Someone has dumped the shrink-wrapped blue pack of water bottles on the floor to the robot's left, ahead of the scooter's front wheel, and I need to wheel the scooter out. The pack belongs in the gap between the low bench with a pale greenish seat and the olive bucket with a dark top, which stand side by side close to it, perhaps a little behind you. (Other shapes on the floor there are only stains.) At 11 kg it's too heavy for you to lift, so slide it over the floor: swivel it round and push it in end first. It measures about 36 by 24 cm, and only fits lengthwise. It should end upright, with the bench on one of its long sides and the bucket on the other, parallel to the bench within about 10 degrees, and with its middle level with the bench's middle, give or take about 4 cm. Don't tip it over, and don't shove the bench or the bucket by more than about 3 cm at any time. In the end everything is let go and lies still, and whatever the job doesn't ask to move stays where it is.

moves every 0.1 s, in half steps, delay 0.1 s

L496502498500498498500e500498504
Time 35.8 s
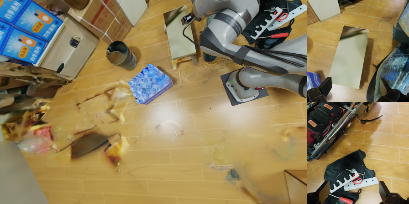C575 R687660427483587547596503529088e719615278 L510663366487589544594497535088e609601259

L488506495501490494500e501492514
L475512487499478490500e501484528
L462518480497466486500e500474544
L450524475498456482500e496468558
L441532468498448478500e489464569
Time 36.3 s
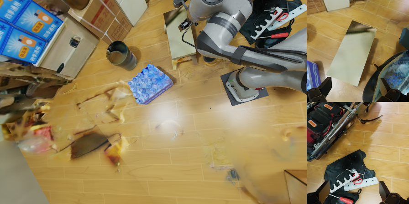C575 R687660427483587547596503529088e719615278 L504666362487590541584489553088e608598265

L434540461499440474500e478464578
L430548453499434470500e467464583
L425554444499428468500e455468584
L422562434501422466500e443472583
L423570426501416466500e430478577
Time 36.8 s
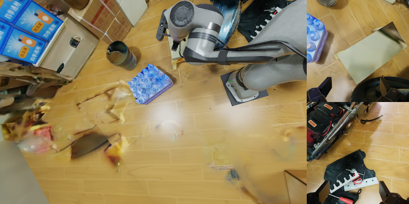C575 R687660427483587547596503529088e719615278 L486680349490594533530472591088e600589284

L426580416502412464500e417486570
L430588413504412462500e406494559
L435594407506410462500e395502546
L444600400506410462500e391512527
L454602397506410462500e392520511
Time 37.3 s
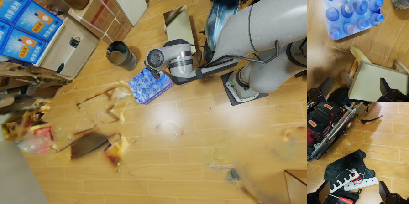C575 R687660427483587547596503529088e719615278 L467706321499595531434476571088e574588298

L464604396508412463500e394528495
L474606399510414465500e400536480
L485604406509418467500e407540466
L493600413509424467500e418544458
L498594421511430469500e426546454
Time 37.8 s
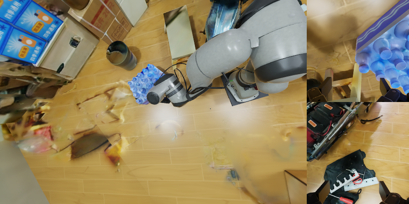C575 R687660427483587547596503529088e719615278 L463732296503592538400501505088e551596294

L503586428511434471500e439546450
L510574439511442475500e455542451
L509562453508452479500e466536456
L506550464508462485500e474532463
L504538476505474488500e481524474
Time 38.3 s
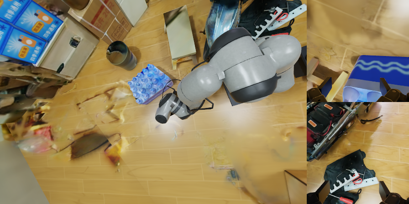C575 R687660427483587547596503529088e719615278 L466753278502588548416527453088e537606283

L501520488503486494500e489514485
L496504498e496504496
L496498502
hold
hold
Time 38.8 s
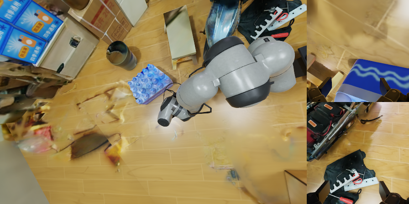C575 R687660427483587547596503529088e719615278 L466757276501587549421531446088e534610280

hold
L491528509
L482554516
L476572520
L472564521
L471556525
L473556527
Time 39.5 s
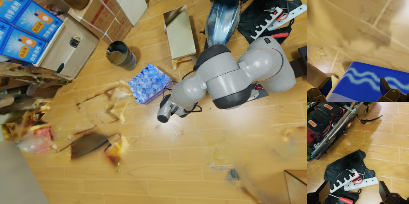C575 R687660427483587547596503529088e719615278 L462771281501587549422531446088e526619279

L471556533
L466548537
L471534529
L475526528
L473520529
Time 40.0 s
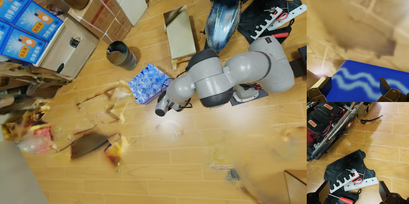C575 R687660427483587547596503529088e719615278 L455782289501587549422531446088e519628280

L472508533500498500500
L479498532
L487486529500494500500
L484482537502490500500
L485480547504488502500
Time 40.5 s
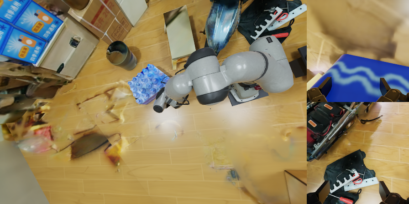C575 R687660427483587547596503529088e719615278 L452783294500588548423531444088e518630282

L486478557506488501500
L488476559504488500500
L487478553504488500500
L487482549504488502500
L489488551504488500500
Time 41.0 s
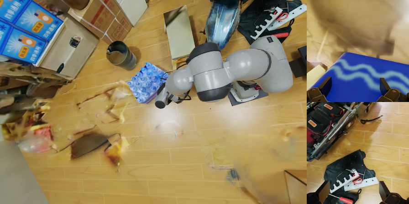C575 R687660427483587547596503529088e719615278 L452781301495588548429530437088e519627285

L488490555504488500500
L488492563504488500500
L487492565504486502500
L488492563504484502500
L486492561504486500500
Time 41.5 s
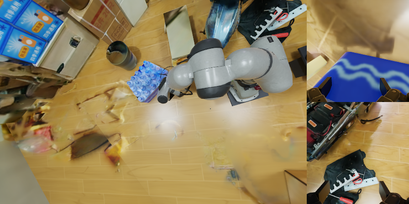C575 R687660427483587547596503529088e719615278 L451780310490588547436530429088e519625288

L484492559504488500500
L482492558504486500500
L482494560504484502500
L480494560502486502500
L478494556502486502500
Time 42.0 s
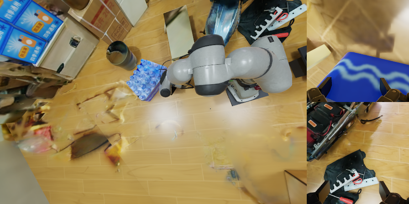C575 R687660427483587547596503529088e719615278 L450780319484588545445530422088e519625291

L478494556504486500500
L476494556504486500500
L472494555504486502500
L470492555504486502500
L468492557504486502500
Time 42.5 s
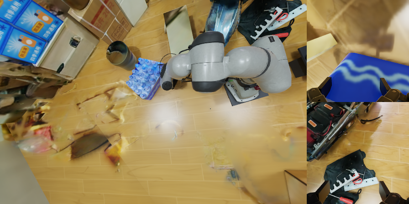C575 R687660427483587547596503529088e719615278 L449780328479588543455530416088e518626294

L466492553504486502500
L467494551502484502500
L465494551504484504500
L463492550504486504500
L461492550504486504500
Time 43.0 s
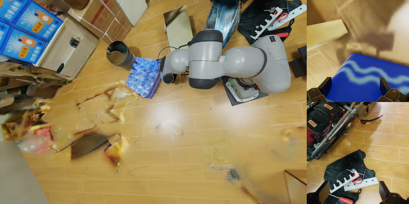C575 R687660427483587547596503529088e719615278 L445781338474588540465530411088e516629298

L461492548504486502500
L458492542502484502500
L478494498502496504500
L496494461504508504500
L511496433504514504500
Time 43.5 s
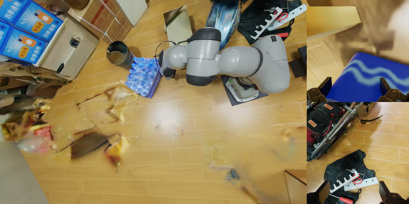C575 R687660427483587547596503529088e719615278 L443781344471588539472531409088e514632300

L510498443500506502500
L514498463498510502500
L520498458494516501500
L523496430494518501500
L515496455500510500500
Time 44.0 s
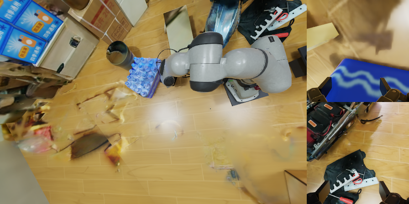C575 R687660427483587547596503529088e719615278 L447780326474588540459527413088e517628294

L508496461492512503500
L507496452483518508500
L508494441485516509500
L504494438489518509500
L500496436485524509500
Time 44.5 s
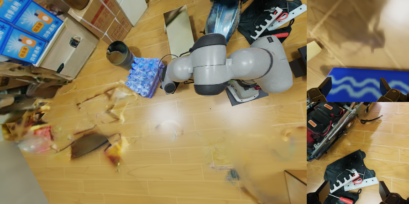C575 R687660427483587547596503529088e719615278 L448779314474590535448517416088e519624290

L501496450487518507500
L497498449489520509500
L492500443485526513500
L492500455491516507500
L490504461491518507500
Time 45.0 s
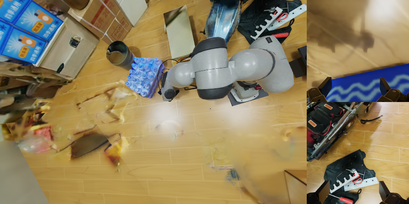C575 R687660427483587547596503529088e719615278 L447778298472592528431501428088e521624285

L485506452487528513500
L475506433484528516500
L474508437488530515500
L467508446490530515500
L463508452492530517500
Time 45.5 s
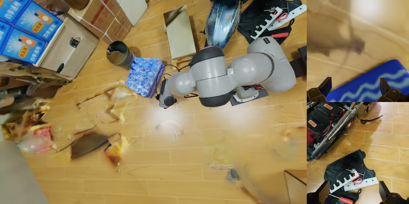C575 R687660427483587547596503529088e719615278 L442779285468591525416485448088e521626279

L456508453492532517500
L456508457494532518500
L451508467494532518500
L449508469496532518500
L448508479499530514500
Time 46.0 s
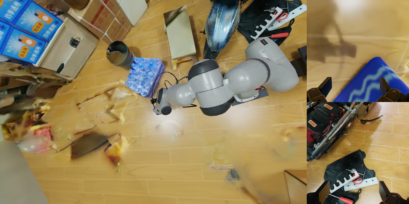C575 R687660427483587547596503529088e719615278 L431781274461587530408468476088e520633271

L455506485499526512500
L465506490499520510500
L480504496499510506500
L482504496500508504500
L482504498500512504500
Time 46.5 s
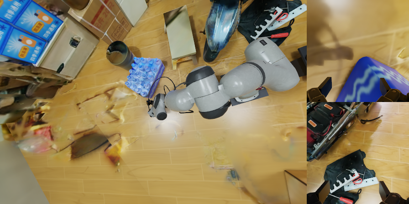C575 R687660427483587547596503529088e719615278 L423782270460584536409459493088e519639268

L478504496502512504500
L484504494500508504500
L486504497500508504500
L484502500500508504500
L482504496502508504500
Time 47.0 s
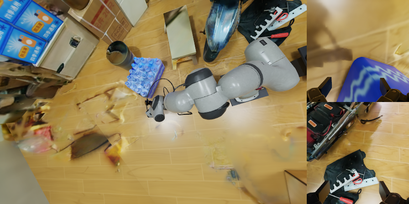C575 R687660427483587547596503529088e719615278 L419782270460583539410456501088e518642267

L488504497500506502500
L496502498
hold
hold
hold
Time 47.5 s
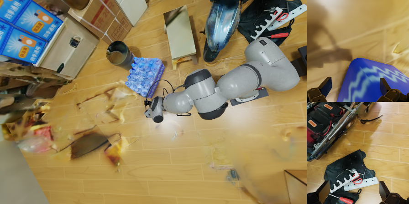C575 R687660427483587547596503529088e719615278 L417782269460582541411455504088e517645266

hold
L472498495501514508500
L445496490502528516500
L427498491506534521500
L430500497506534519500
L430496513506532519500
L430494519506532519500
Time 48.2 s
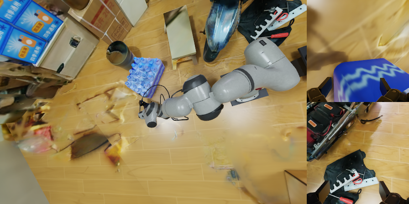C575 R687660427483587547596503529088e719615278 L403781269461575553422442524088e515658264

L445498527508530517500
L455498530509530515500
L475496532507520511500
L487496533503510506500
L503492530
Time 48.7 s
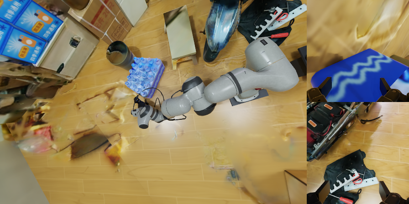C575 R687660427483587547596503529088e719615278 L392780278467567567438431538088e514677268

L513484527
L520480524
L523480530
L526482543506502499500
L531480553508504497500
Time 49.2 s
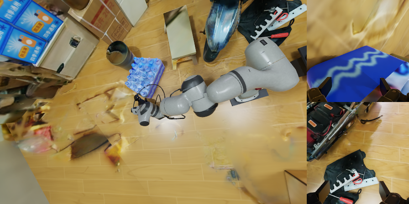C575 R687660427483587547596503529088e719615278 L394777280464568563438432538088e513666267

L532476560507502495500
L530474561505500494500
L528478563505500494500
L528482563507500493500
L528486563505498492500
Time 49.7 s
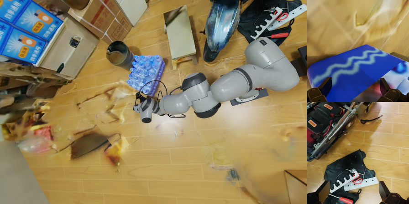C575 R687660427483587547596503529088e719615278 L399775285464571561434435537088e514656267

L530488563503498492500
L531488568503498492500
L533490570505498490500
L533490572505496490500
L531490571505496490500
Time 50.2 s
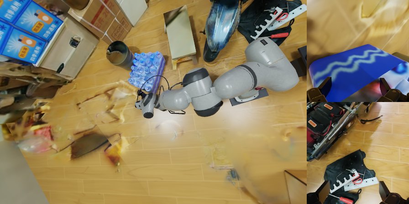C575 R687660427483587547596503529088e719615278 L404773290464574556428440534088e515648270

L531490571505498490500
L529490571505498490500
L529492569503498490500
L529492569503496490500
L529492571505496490500
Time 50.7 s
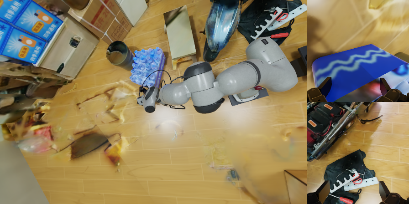C575 R687660427483587547596503529088e719615278 L409773297466578552422446530088e515642274

L529492573505498490500
L529492573505498490500
L527490571505496490500
L527490571505496490500
L525488571505498490500
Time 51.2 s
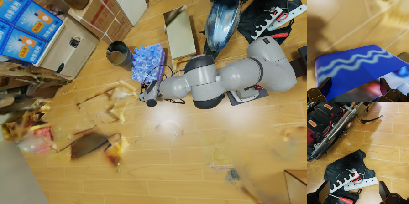C575 R687660427483587547596503529088e719615278 L414772305467582548416452525088e516636279

L523488569505498490500
L523488569505496490500
L523486569505496492500
L523486571505496492500
L523486571507498491500
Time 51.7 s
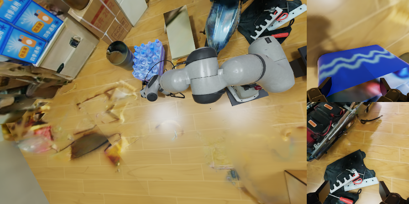C575 R687660427483587547596503529088e719615278 L418771310469584544412457521088e516633284

L521486570507498491500
L519486568505498490500
L519486568505496492500
L519486568505496492500
L519486570507496491500
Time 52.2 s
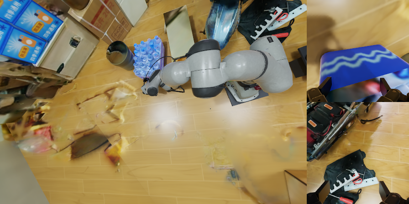C575 R687660427483587547596503529088e719615278 L422770317472587542408463515088e517629290

L517486570507498491500
L517486568505498492500
L517486568505496492500
L515486568507496493500
L515486568507498491500
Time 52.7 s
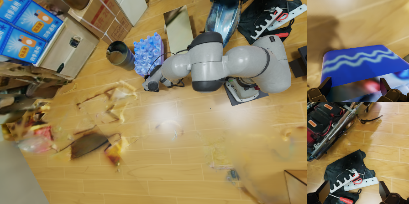C575 R687660427483587547596503529088e719615278 L425769324475588539406468510088e518627295

L513484568507498493500
L513484566505496492500
L513484568507496493500
L511484567507496493500
L509484565507498493500
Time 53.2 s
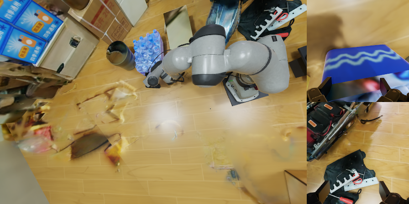C575 R687660427483587547596503529088e719615278 L428768329477589538404473505088e518625299

L510484563505498492500
L509484565505496492500
L511484565507496493500
L511484567507496493500
L509484565507498493500
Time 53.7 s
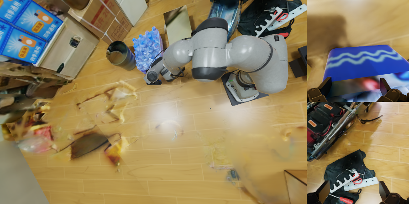C575 R687660427483587547596503529088e719615278 L430767335480591537402478500088e519624304

L507484565507496493500
L507484565507496493500
L505484565507496493500
L505484565505496494500
L505482565507496495500
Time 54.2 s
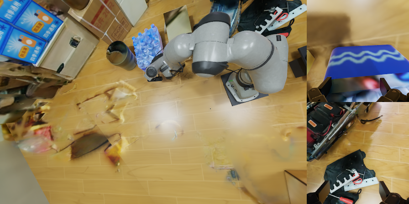C575 R687660427483587547596503529088e719615278 L432766342484592537401485495088e520623308

L502484536506498497500
L501486508506502499500
L501488472
L501492446
L507500432
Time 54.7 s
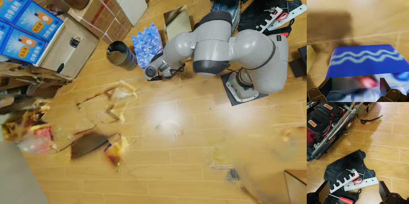C575 R687660427483587547596503529088e719615278 L433764338485591539401486494088e521621307

L506500458
L507490475
L509484475
L509484467
L509488475
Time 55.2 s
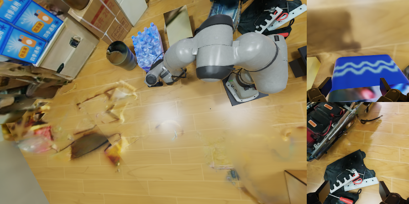C575 R687660427483587547596503529088e719615278 L434762328485591539401486494088e523619302

L508494485
L505494488
L503492486
L505494486
L507494487
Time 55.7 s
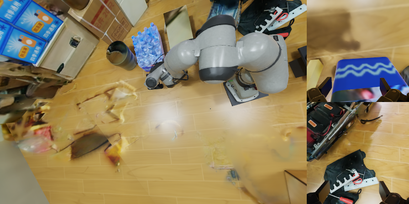C575 R687660427483587547596503529088e719615278 L435760324485591539401486494088e524617300

L505494486
L503496492
L502500496
hold
hold
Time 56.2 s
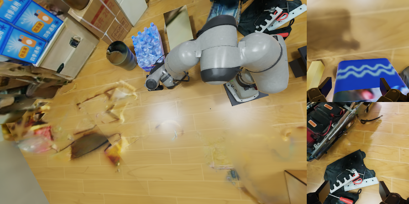C575 R687660427483587547596503529088e719615278 L435759323485591539401486494088e525616300

hold
hold
hold
hold
hold
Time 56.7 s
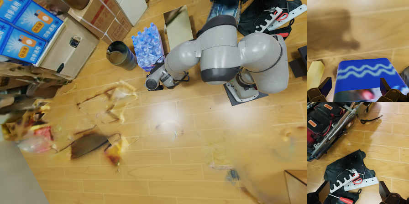C575 R687660427483587547596503529088e719615278 L435759323485591539401486494088e525616300

hold
hold
hold
hold
hold
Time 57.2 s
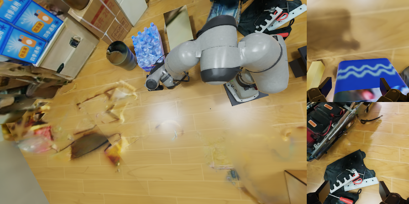C575 R687660427483587547596503529088e719615278 L435759323485591539401486494088e525616299

done
